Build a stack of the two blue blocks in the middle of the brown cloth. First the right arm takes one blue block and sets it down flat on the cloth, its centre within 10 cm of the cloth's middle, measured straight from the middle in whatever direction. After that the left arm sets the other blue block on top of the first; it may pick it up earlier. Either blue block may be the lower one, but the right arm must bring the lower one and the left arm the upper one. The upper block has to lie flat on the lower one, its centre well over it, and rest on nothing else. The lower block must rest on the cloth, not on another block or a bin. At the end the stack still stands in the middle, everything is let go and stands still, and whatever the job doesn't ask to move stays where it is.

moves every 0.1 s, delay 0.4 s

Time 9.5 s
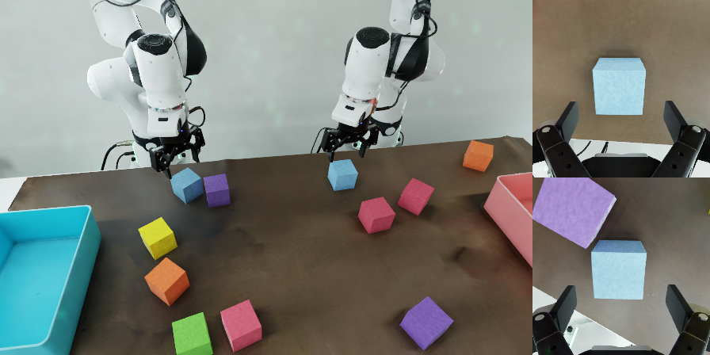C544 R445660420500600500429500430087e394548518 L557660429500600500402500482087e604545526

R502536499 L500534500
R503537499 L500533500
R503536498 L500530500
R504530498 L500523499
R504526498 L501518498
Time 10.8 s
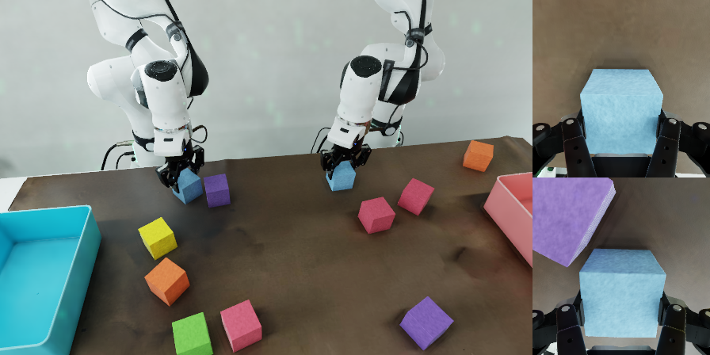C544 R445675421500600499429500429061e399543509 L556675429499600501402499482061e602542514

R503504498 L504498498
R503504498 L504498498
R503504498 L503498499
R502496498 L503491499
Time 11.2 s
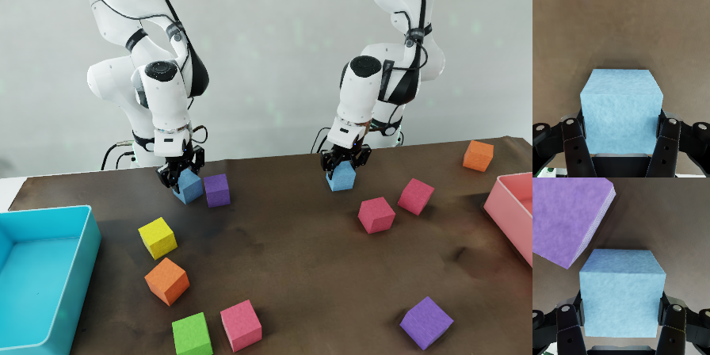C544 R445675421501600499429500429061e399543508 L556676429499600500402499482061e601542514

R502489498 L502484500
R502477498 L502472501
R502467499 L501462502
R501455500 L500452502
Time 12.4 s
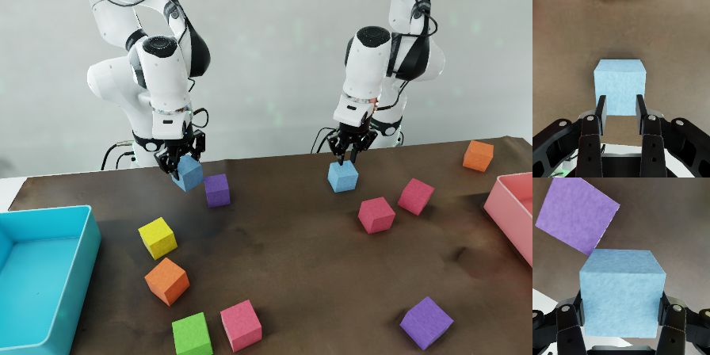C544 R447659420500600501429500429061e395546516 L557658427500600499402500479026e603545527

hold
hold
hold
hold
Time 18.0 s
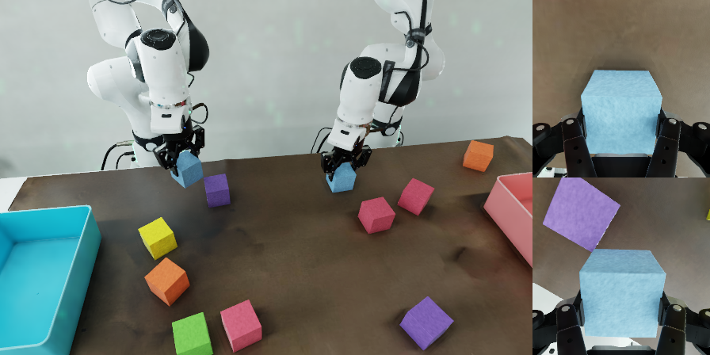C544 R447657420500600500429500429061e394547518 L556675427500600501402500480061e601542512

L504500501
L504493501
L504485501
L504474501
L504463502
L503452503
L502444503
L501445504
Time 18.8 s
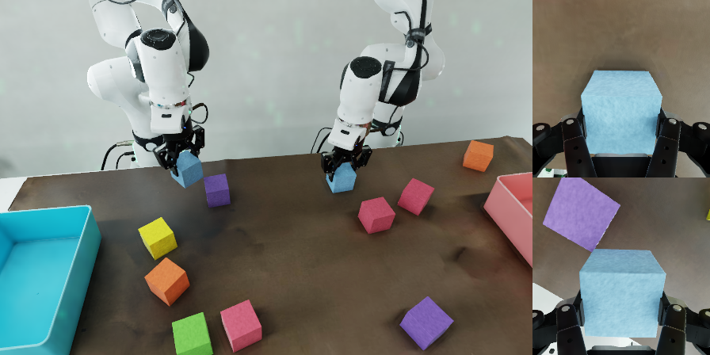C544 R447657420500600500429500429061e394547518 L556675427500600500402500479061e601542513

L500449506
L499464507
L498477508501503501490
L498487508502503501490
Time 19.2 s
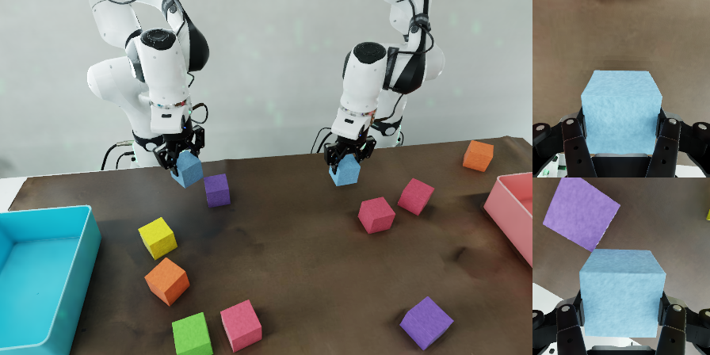C544 R447657420500600500429500429061e394547518 L557665426501600499403500478061e602543520

L498491508502503501490
L498492507502503501490
L497492507502503501490
L497492506502503501490
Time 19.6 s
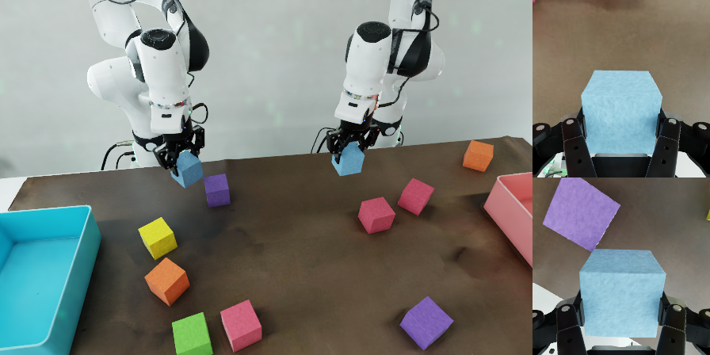C544 R447657420500600500429500429061e394547518 L558656425501600498403500477061e603545527

L498493504
L499495503
L500498501
hold
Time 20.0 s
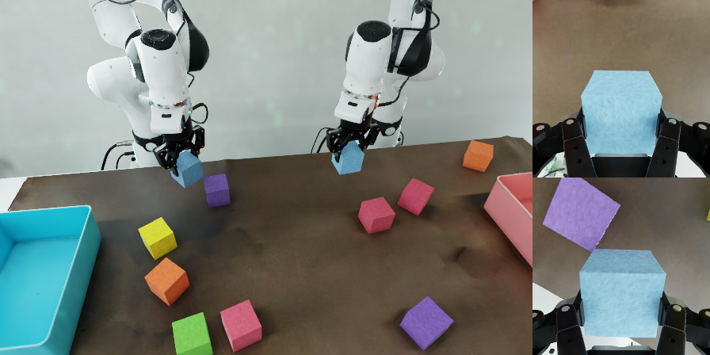C544 R447657420500600500429500429061e394547518 L557655426501600499402501478061e604545527

hold
L500502501
L500502501
L500502501
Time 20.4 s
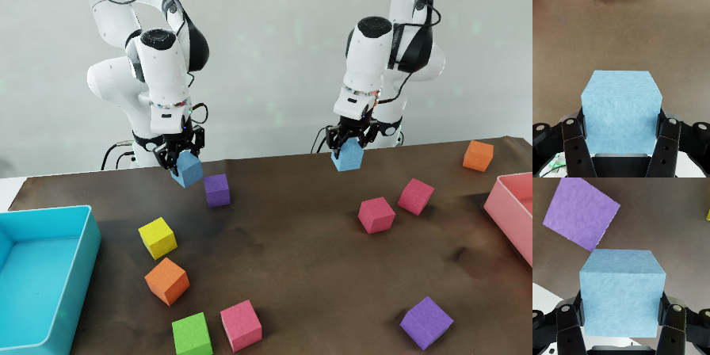C544 R447657420500600500429500429061e394547518 L557654427500600500402500480061e605545528

L500502501
L500502501
L500502501
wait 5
R504490497
R509481494
R520478487500501500490
R530479480500503500490
R526488484
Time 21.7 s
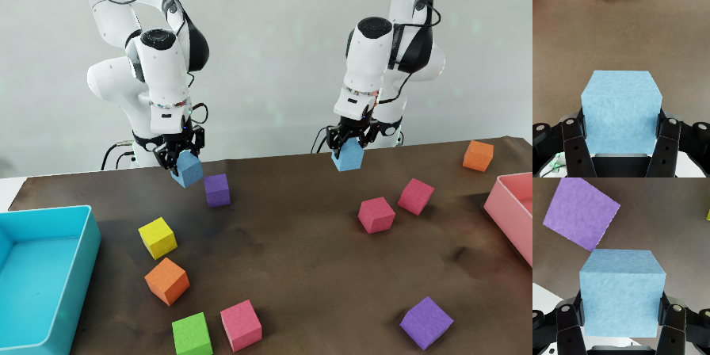C544 R447657420500600500429500429061e394547517 L557654427501600500402501480061e605545528

R530496482502504500490
R533500480502507500490
R539501476502509500490
R544502472501510499490
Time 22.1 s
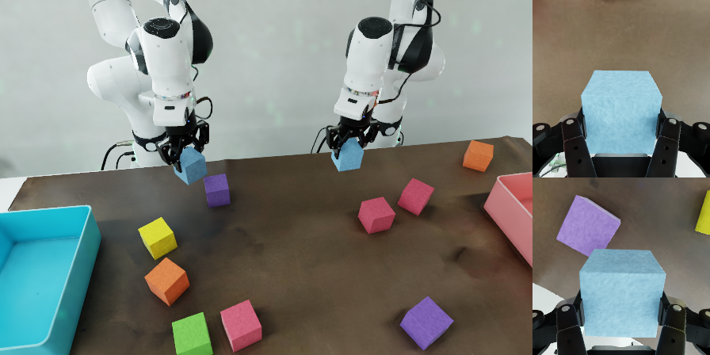C544 R452650416501600498428499430061e395546515 L557654427500600500402500480061e605545528

R545503469501510499490
R545503467501511499490
R543503466501511499490
R542502464500511499490
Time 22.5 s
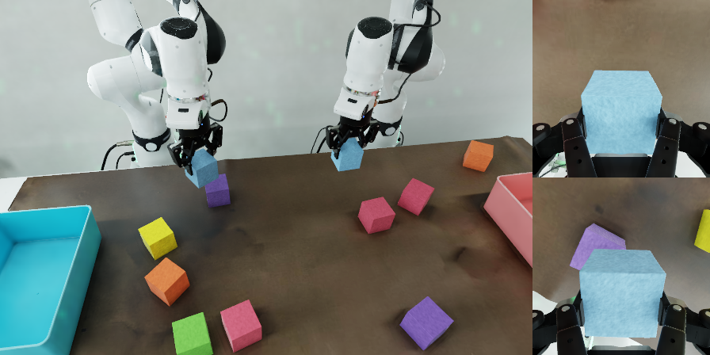C544 R461649411499600499424499435061e401543506 L557654427500600500402500480061e605545528

R541502463499511499490
R540502463499511499490
R540501463499511500490
R540501463499510500490
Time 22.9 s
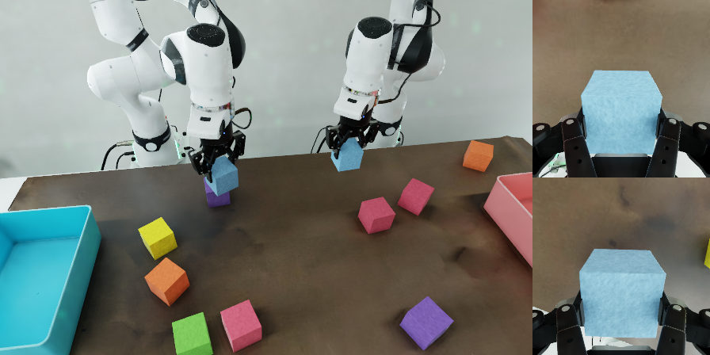C544 R474650404499600501417500444061e409540493 L557654427500600500402500480061e605545528

R540500464499510500490
R540500464500510500490
R540500465500511500490
R539499466500511500490
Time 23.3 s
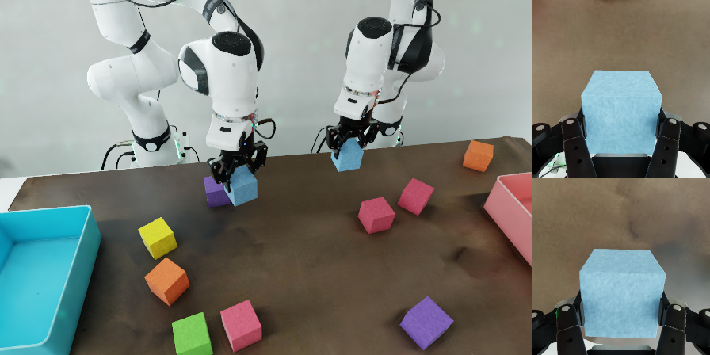C544 R486650395500600500412500453061e416540480 L557654427500600500402500480061e605545528

R540499466501511500490
R540499467501510500490
R541498467501510500490
R542498467500510500490
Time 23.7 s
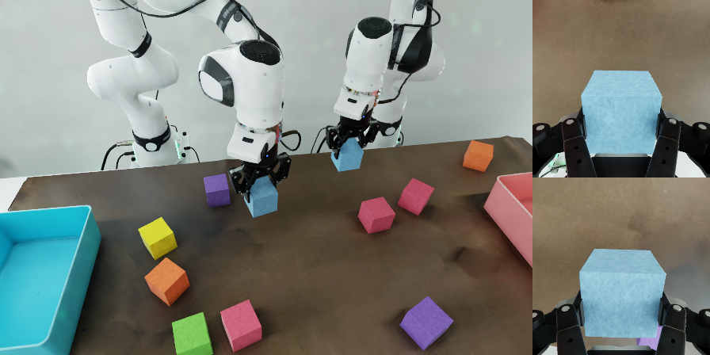C544 R498650386500600499407500463061e422542468 L557654427500600500402500480061e605545528

R543498468500510500490
R544499469500510500490
R544502469500510500490
R544505468500510500490
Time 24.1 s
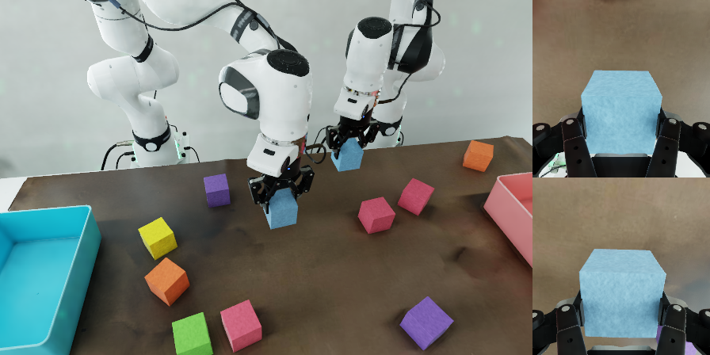C544 R509651377500600500403500474061e428547456 L557654427500600500402500480061e605545528

R532504475500507500490
R529512476500504501490
R527518476
R524525479
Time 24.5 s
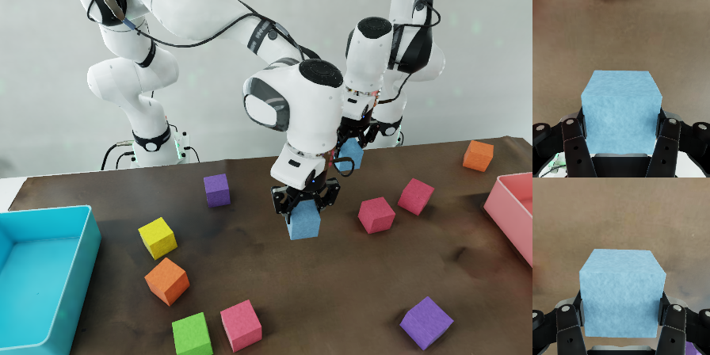C544 R522651369500600500401500485061e434554446 L557654427500600500402500480061e605545528

R521531482
R515532486
R511531488
R508525490
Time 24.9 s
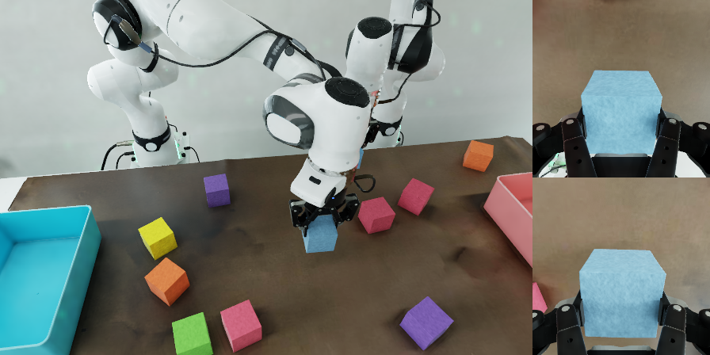C544 R530656363500600500401500490061e441562438 L557654427500600500402500480061e605545528

R506521491497500498490
R504516493497500498490
R503513494497500498490
R502510495
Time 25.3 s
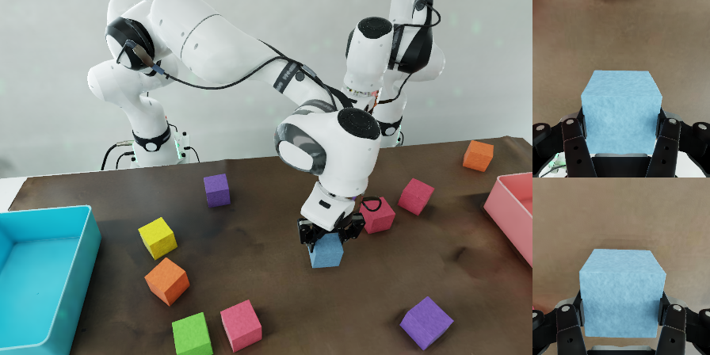C544 R533668361498600502401498490061e446569433 L557654427500600500402500480061e605545528

R501508495
R501504496497499499526
R501502496497499499526
R501502496497499499526
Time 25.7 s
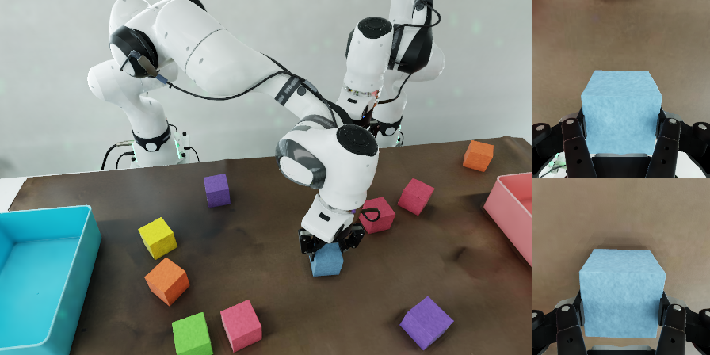C544 R534674360499600502400499491061e447572431 L557654427500600500402500480061e605545528

R500501496497499499519
R500499496498500499507
R500498496
R500498497
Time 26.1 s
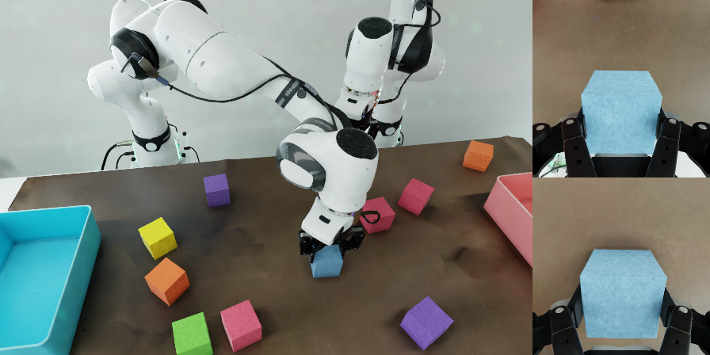C544 R534676360499600502400499491074e447573431 L557654427500600500402500480061e605545528

R499498499
R499498500
R498498501
R498498502
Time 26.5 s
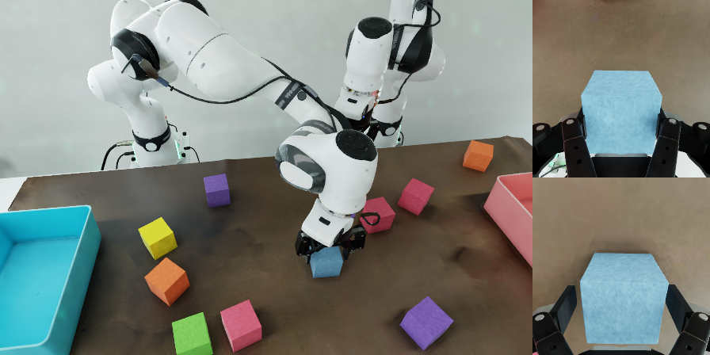C544 R535676359499600501400500491087e448573431 L557654427500600500402500480061e605545528

R498498502
R498486501
R498475501
R497461501
R495452503
R495455504
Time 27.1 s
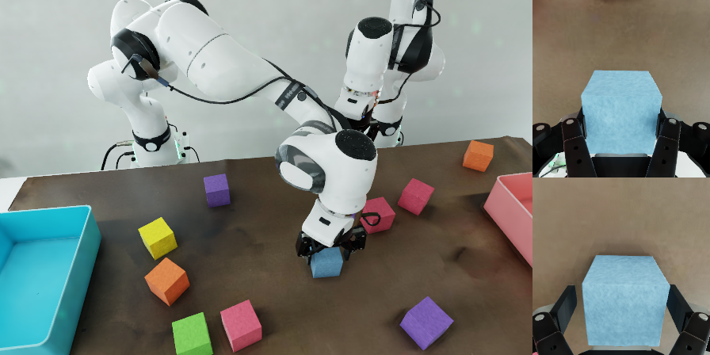C544 R535676358500600500400500490087e447573431 L557654427500600500402500480061e605545528

R490456504 L498495494
R485458504 L496491488
R482462503504499499500 L495488485
R472468502504499499500 L492488475
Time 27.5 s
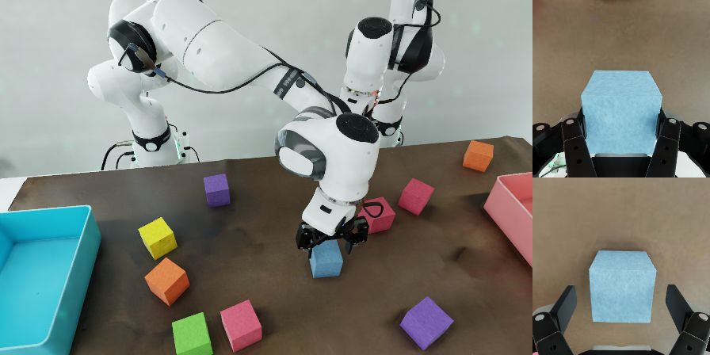C544 R534667357500600498400500491087e446569433 L557654427500600500402500480061e604545528

R463473503505499499500 L489492467
R467483506505498499500 L490497470503501499490
R462487508506498498500 L488502464504502499490
R459489509506498498500 L487506458504503498490
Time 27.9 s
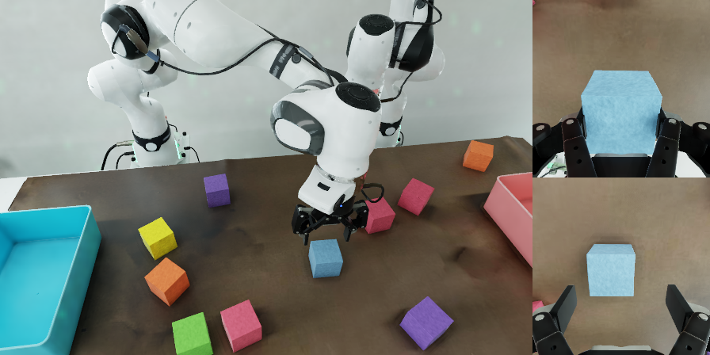C544 R531654357498600495400498491087e443564437 L556652425499600498402499479061e604545528

R469492509505498498500 L490507464504503497490
R466491507504498497500 L488508459503503498490
R465490506504498497500 L487508455503503498490
R474493506504498497500 L490507463503503498490
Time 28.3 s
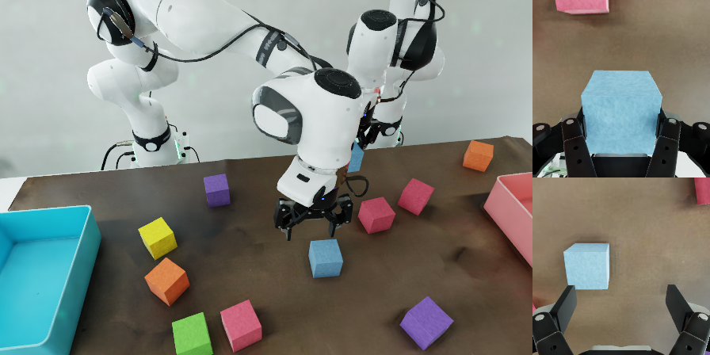C544 R521649355498600496400497492087e438559440 L554648418498600497402497479061e602544523

R469491505503498497500 L489508459503502498490
R466490505503498496500 L488508455503502497490
R475492506503498496500 L491508462502502497490
R470490505503498496500 L489509458502501498490
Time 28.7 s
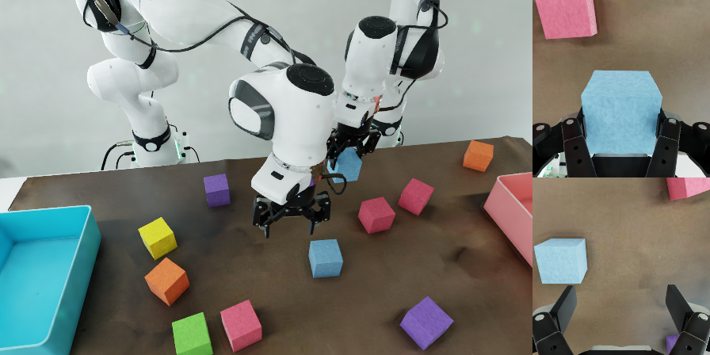C544 R510647356496600497400496492087e433554444 L550648409498600498402497482061e600542512

R466489505503498496500 L488510455503501498490
R475491505503498496500 L491509463502500497490
R471490504503498496500 L490510458502500497490
R468490504503498496500 L489511455503500497490
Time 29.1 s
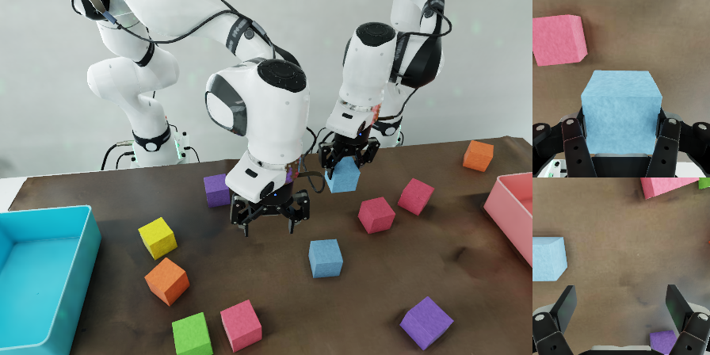C544 R500645355496600497400496492087e428550448 L547648400498600498401497485061e600542502

R477492504503498496500 L492510463503500497490
R472491504503498495500 L491511459503500497490
R469489503502498495500 L491512456503500497490
R467489503502498495500 L490512450503500497490
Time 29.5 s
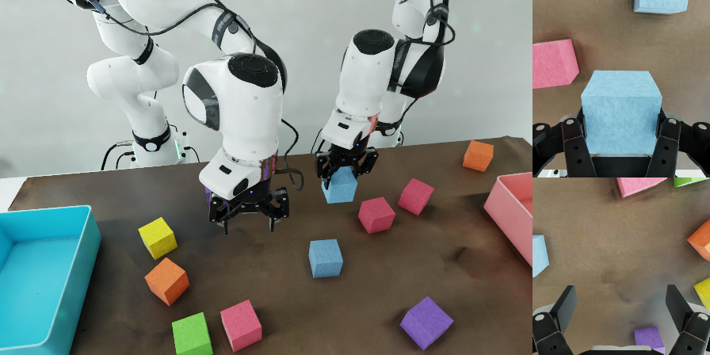C544 R490642355496600498400496492087e425548452 L544648391497600497401497487061e599542492

R467488503502498496500 L489512447504500497490
R479490504502498496500 L492514457504499497490
R492493505502497496500 L492517459504498497490
R502496506502497496500 L493519463503498497490
